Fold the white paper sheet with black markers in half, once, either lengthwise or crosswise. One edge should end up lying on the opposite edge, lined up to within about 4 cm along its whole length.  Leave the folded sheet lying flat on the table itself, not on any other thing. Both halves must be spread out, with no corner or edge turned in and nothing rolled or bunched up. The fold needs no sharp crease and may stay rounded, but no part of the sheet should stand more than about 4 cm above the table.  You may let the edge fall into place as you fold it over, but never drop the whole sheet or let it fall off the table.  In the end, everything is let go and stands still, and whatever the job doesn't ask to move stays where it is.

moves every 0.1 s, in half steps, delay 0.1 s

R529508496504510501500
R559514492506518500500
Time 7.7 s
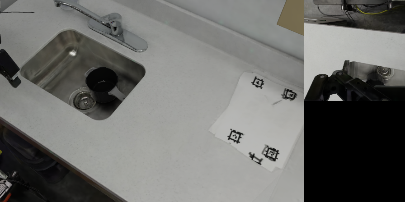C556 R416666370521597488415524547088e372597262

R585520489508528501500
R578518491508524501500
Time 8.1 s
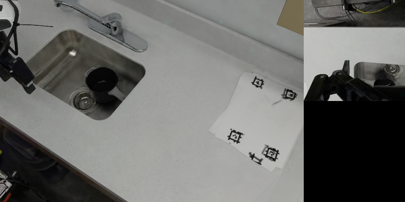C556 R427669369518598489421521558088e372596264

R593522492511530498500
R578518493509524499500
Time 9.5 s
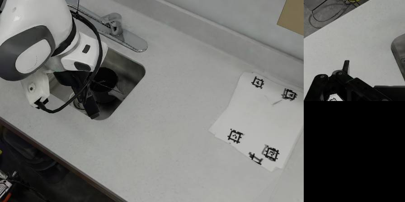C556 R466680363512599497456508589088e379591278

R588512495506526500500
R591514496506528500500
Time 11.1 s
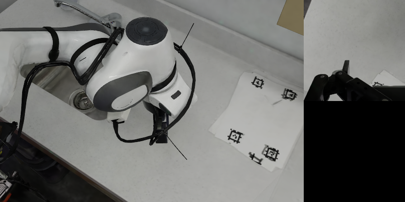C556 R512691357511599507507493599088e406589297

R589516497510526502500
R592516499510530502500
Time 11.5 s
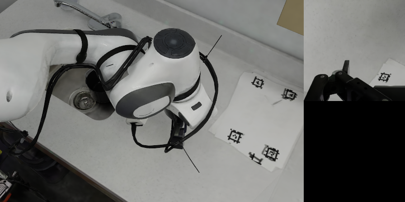C556 R523694355511599509520489597088e414591301

R591516498510526502500
R595516497510530502500
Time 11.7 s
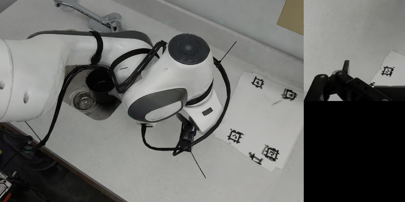C556 R529696355511599510525487596088e418592303

R604518497513532501500
R589514497509526499500
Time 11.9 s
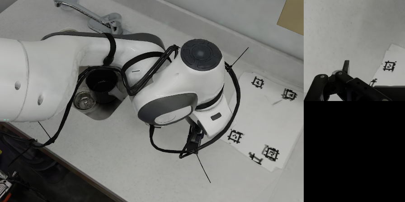C556 R535697354511599512533485593088e422594305

R593516497508526501500
R597516498510528502500
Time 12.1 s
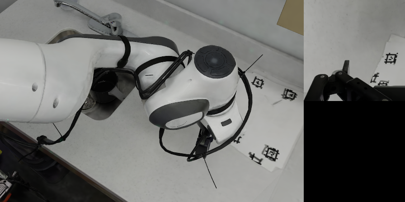C556 R540699353512598513538483591088e427596306

R601516498511532500500
R589514497510526502500
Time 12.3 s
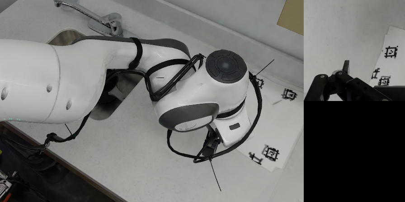C556 R546700353513598515544481588088e431598308

R582514497508524501500
R573510500508522501500
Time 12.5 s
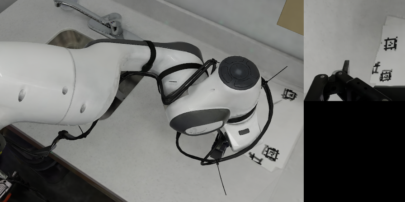C556 R552702352513598516549480585088e434600309

R566506499506520500500
R558504500506516500500
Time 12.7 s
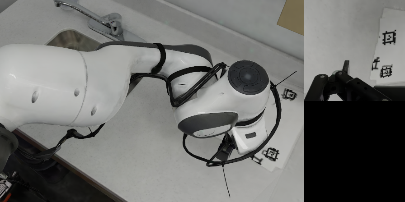C556 R556703352514598516553479582088e437602310

R549502499506514502500
R540500500506512502500
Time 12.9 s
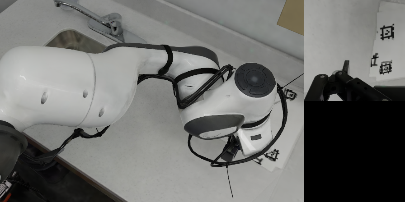C556 R559704352515597517556478580088e440604311

R535500498506512502500
R530498499506510502500
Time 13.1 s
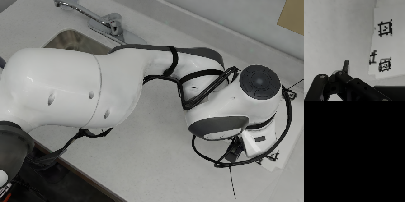C556 R561704352515597517558477579088e441605311

R529498498504510501500
R529498498503510503500
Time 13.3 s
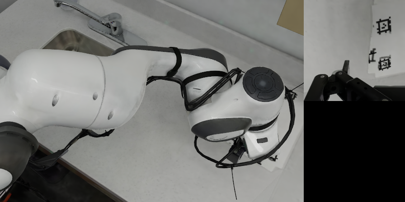C556 R563705351516597518559477577088e442606311

R523498500503508503500
R517496500503506503500
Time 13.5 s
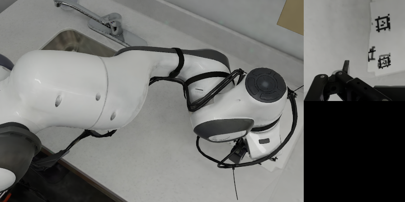C556 R564705351516597517560476576088e443607312

R513496501
R509494499
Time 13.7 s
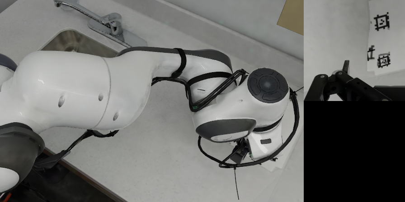C556 R565705351516597517561476576088e444607312

R506492500
R504492500
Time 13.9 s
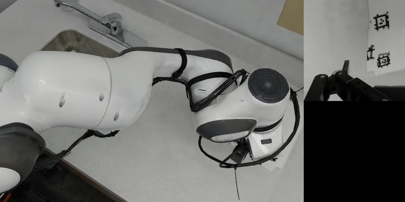C556 R565705351516597517561476576088e444607312

R504492500
R504494500
R504494500
R504494500
R504494500
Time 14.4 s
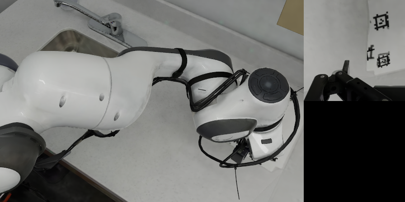C556 R565705351516597518561476576088e444607312

R505494498
R505496498
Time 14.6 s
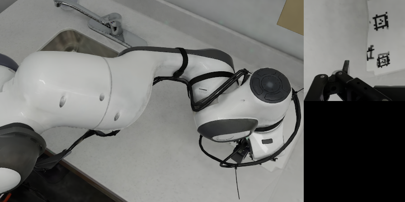C556 R565704351515597518562476575088e444608312

hold
hold
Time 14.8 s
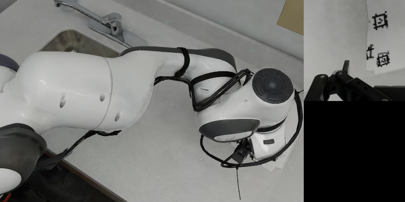C556 R566704351515597518562476575088e444608312

hold
hold
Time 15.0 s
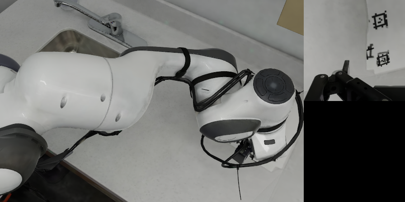C556 R566704351515597518562476575088e444608312

hold
R498524512490498509485
R498548523478498517485
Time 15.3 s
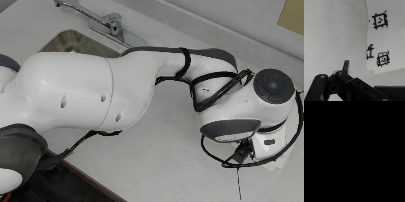C556 R565705351514597518562477575086e445609312

R503574531471498521465
R514590535470498518476
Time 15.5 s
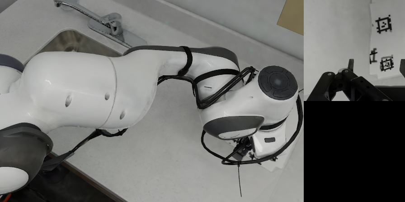C556 R564708353507599513563486576073e448612314

R521590529471498515478
R523582517478498509481
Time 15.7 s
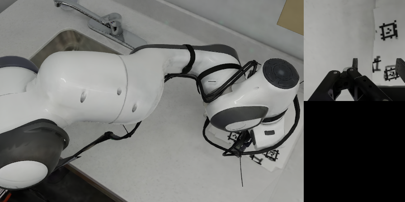C556 R563716357501600507563494577054e452617318

R525566507484500503491
R523550500489500500494
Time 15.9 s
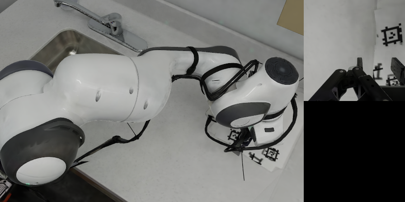C556 R565722358499600504563498577044e455622320

R518536498492500499500
R514528497493498497500
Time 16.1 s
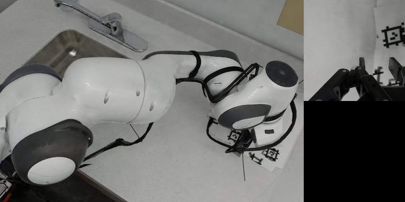C556 R566726358499600503564499577044e457625321

R510522497494498498500
R509518499494498498500
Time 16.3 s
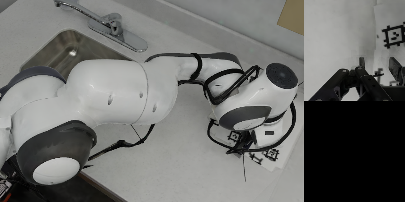C556 R566728358498600502563500577044e457627322

R509512499495498496500
R509512499495498496500
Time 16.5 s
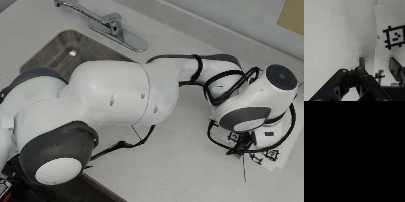C556 R566729359498600502563500577044e458628322

R508514497
R508516497
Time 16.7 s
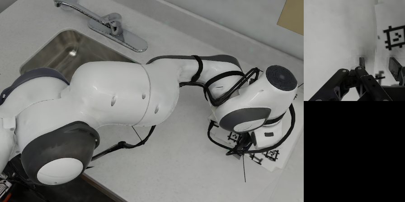C556 R566730359498600502563500577044e458628322

R507514498496498494500
R509508499498498495500
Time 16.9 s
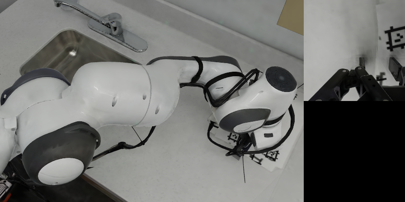C556 R566731358497600501563501577045e458629322

R511504500498498495460
R511504500498498495460
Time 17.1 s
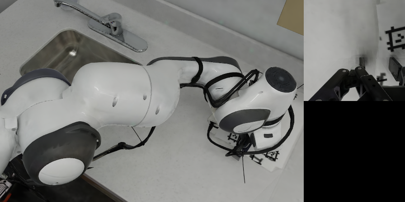C556 R566731358497600501563501577042e458629322

R509504499498498495460
R508508497498500495469
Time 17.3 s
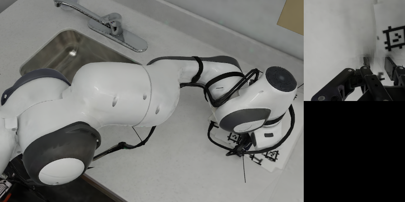C556 R566731359498600501563500577021e458629322

R506508496497500497480
R506508496497500497490
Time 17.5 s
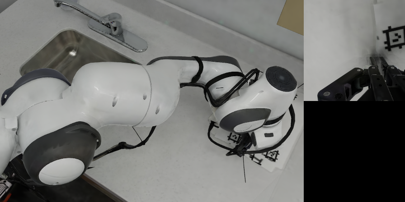C556 R566731359498600501563500577009e458629322

R506508496498498495492
R506508496498498495492
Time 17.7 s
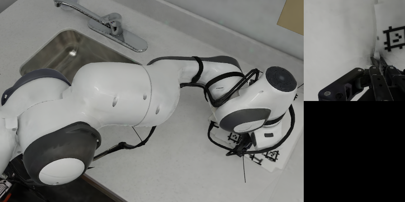C556 R566731359498600501563500577009e459629322

R506506496498498495492
R506506496
R506508496
R505508498
R506506496
R506506496
R506506496
R506508496
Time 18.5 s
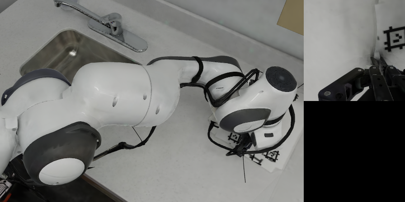C556 R566731359498600501563500577009e459629322

R506508496
R505508498
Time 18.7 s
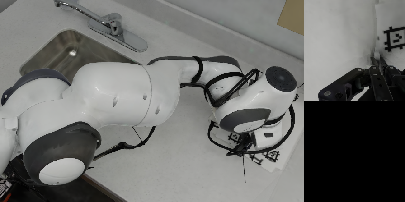C556 R566731359498600501563500577009e459629322

R503506497
R503506497
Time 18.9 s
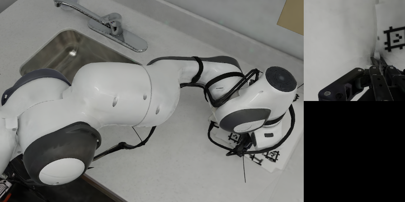C556 R566731359498600501563500577009e459629322

R503506497
R503506497
R503506497
R501508496
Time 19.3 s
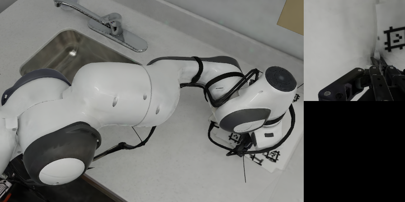C556 R567731359499600501563500578009e459629323

R500506496
R499506497
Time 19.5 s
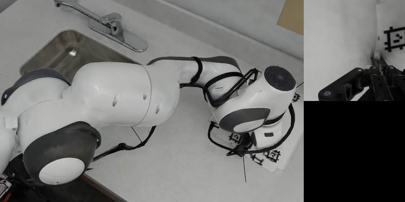C556 R567731359499600501563500578009e458629323

R499506497
R499506497
R491486484497500497492
R483466472495500496492
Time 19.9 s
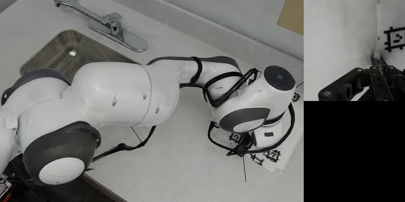C556 R567731359500600501563500578009e458628323

R467448447496500494492
R448434427495500496492
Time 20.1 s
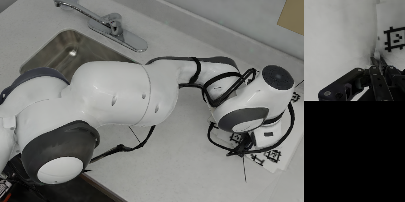C556 R567730356502600499562500578009e457626322

R435430418499500497492
R423430415501498496492
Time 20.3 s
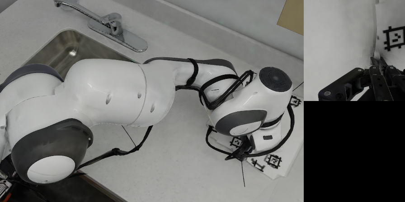C556 R566726351504600497563500578009e454621320

R426442429
R422448430503496497492
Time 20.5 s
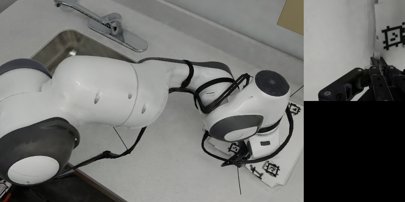C556 R562723345505600498563499577009e450616318

R422450428505494498492
R424452429505494498492
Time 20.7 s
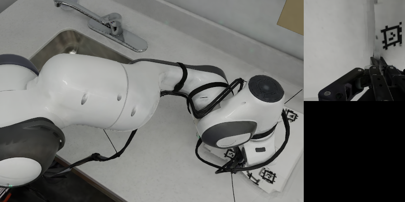C556 R559721340506600498563498577009e446611315

R425446427506494496492
R426440425507494494492
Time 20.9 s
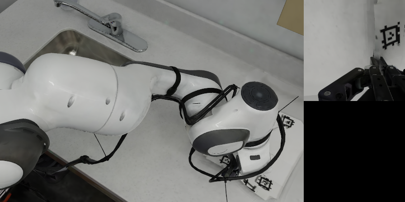C556 R555718335507600499563496578009e442607312

R426434425507492494492
R440446445506494496492
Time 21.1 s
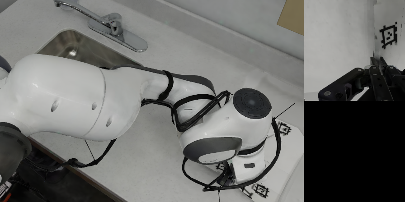C556 R552715329509600499562495578009e438602309

R435432439508492495492
R433420430510492491492
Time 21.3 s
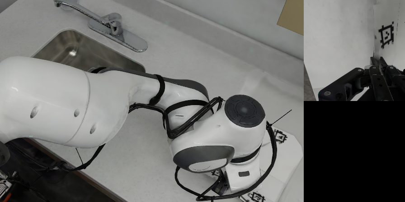C556 R548712325510599501562493578009e433599306

R442402439513490488492
R449386453516488485492
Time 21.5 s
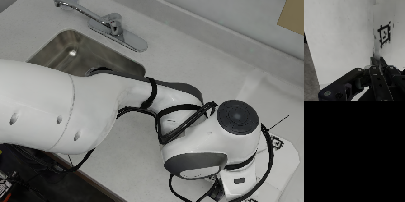C556 R546707320513599503560490579009e428596302

R477396500516486485492
R500414539516486487492
